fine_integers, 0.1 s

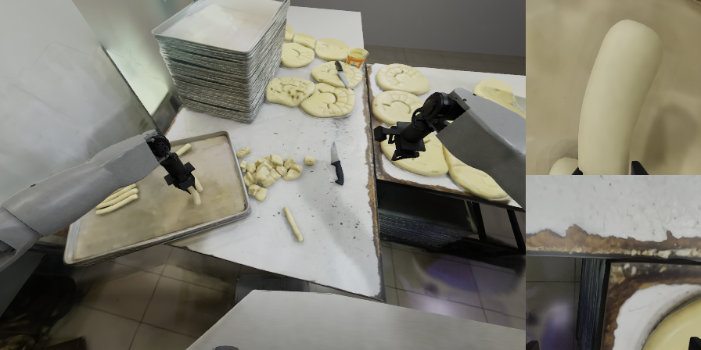R 572 -377 251, 13 -5 -99, 99 -9 13, 66. L 450 354 124, -30 -27 -91, -68 73 1, 21. Base. Head 2 60. Camera 156 65 765, 50 2 -87, 4 -100 0
57170,-37742,25130,22237,20347,938,6556,45019,35377,12444,10105,-25512,1966,2096,0,0,0,428,10540

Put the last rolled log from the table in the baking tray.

57165,-37723,25127,22236,20355,930,6652,45862,37712,12348,9816,-25603,2044,1733,0,0,2,404,10545
